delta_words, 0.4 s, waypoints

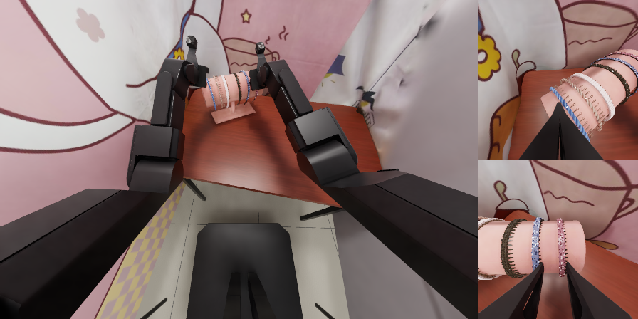R 68 336 580, -25 63 73, 95 0 33, 35. L -149 310 566, 20 56 80, 97 1 -25, 0. Base. Camera 522, 0 87 50, 100 0 0

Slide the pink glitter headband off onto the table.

R away 1 tipaway 0 close 4 L left 3 down 26 near 8 tipnear 3 B500500500
